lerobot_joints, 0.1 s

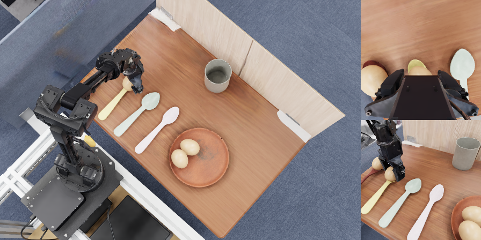R joints 18 10 35 -2 43 35, 257 85 27, -1 -1 -100, -27 -96 1, 50. Camera 51 -298 1210, 17 18 -97, 67 -74 -2
{"j1.pos": 18.4, "j2.pos": 10.3, "j3.pos": 35.0, "j4.pos": -1.7, "j5.pos": 42.5, "j6.pos": 35.2, "grip.pos": 99}

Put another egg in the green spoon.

{"j1.pos": 18.2, "j2.pos": 7.9, "j3.pos": 33.4, "j4.pos": -1.5, "j5.pos": 46.4, "j6.pos": 34.9, "grip.pos": 100}
